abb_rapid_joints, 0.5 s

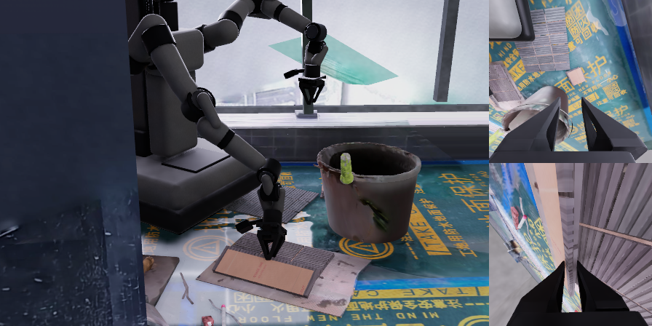R joints -38 1 -61 -34 -112 -41 -55, 489 -196 50, 27 -58 -76, -8 78 -62, 20. L joints -22 111 -20 -121 -67 -68 -10, 303 405 361, 0 -1 -100, 1 100 -1, 35. Camera 1237 -1472 878, -51 79 -34, 84 55 0
T_ROB_R: MoveAbsJ [-37.8,0.6,-61.1,-34.0,-111.7,-40.9,-54.7], vmax, fine, tool0;
T_ROB_R: g_MoveTo 19.9;
T_ROB_L: MoveAbsJ [-21.9,110.6,-19.6,-120.6,-67.4,-68.2,-10.1], vmax, fine, tool0;
T_ROB_L: g_MoveTo 34.9;

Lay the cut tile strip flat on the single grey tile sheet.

T_ROB_R: MoveAbsJ [-40.7,5.7,-65.6,-40.9,-103.7,-41.8,-58.0], vmax, fine, tool0;
T_ROB_R: g_MoveTo 5.1;
T_ROB_L: g_MoveTo 34.2;
